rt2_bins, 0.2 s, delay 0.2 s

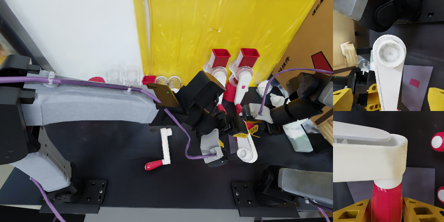R 201 -290 99, 16 45 -88, 99 -6 15, 26. L 110 -173 174, -19 -81 -56, -2 57 -82, 66. Camera -82 9 553, 61 1 -79, 1 -100 0

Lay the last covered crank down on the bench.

0 130 148 119 124 129 130 255 127 145 135 128 128 132 74
